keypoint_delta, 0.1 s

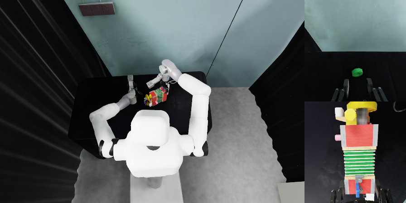R 94 1119 729, 0 100 0, -48 0 88, 60. L -184 1230 856, -10 49 86, 99 0 12, 40. Camera 1278, 0 88 48, 100 0 0

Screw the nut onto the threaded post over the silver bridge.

R500500500481500536520500465 L502507505501501499492500496
